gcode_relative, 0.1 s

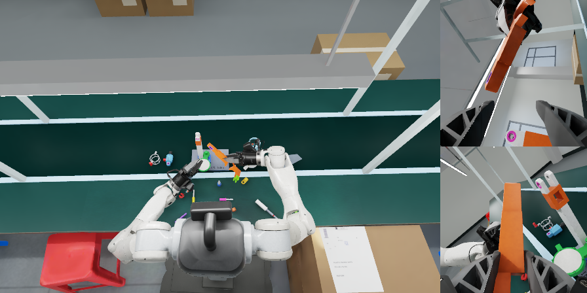R 422 -59 279, 12 98 -18, 77 -20 -61, 24. L 431 79 247, 58 -74 35, 26 -24 -93, 47. Camera -152 -30 1395, 50 0 -86, -2 -100 -1

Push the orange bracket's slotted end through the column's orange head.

T1 G91 G1 X1.3 Y14.8 Z8.3 A3.0 B0.5 C2.0 S0.0
T2 G91 G1 X-1.2 Y-3.7 Z9.4 A3.0 B-5.4 C-0.5 S45.8
